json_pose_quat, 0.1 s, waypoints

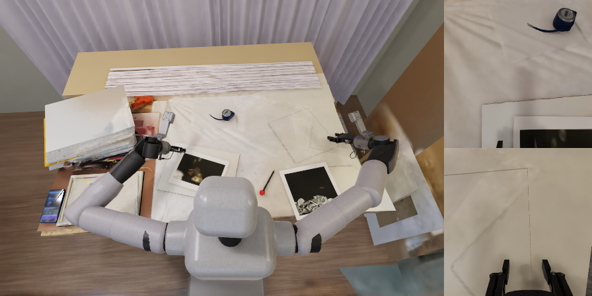R 559 -552 29, 62 38 -69, 42 -90 -13, 47. L 448 241 78, 45 -24 -86, -28 -95 12, 47. Camera -149 19 1083, 52 1 -86, 1 -100 -1
{"right": {"position": [0.559, -0.552, 0.029], "rotation": [0.141, -0.903, -0.173, -0.368], "gripper": 0.047}, "left": {"position": [0.448, 0.241, 0.078], "rotation": [0.093, 0.957, -0.121, 0.248], "gripper": 0.047}}

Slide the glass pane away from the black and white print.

{"right": {"position": [0.559, -0.552, 0.023], "rotation": [0.139, -0.902, -0.174, -0.370]}, "left": {"position": [0.448, 0.241, 0.079], "rotation": [0.092, 0.957, -0.120, 0.248]}}
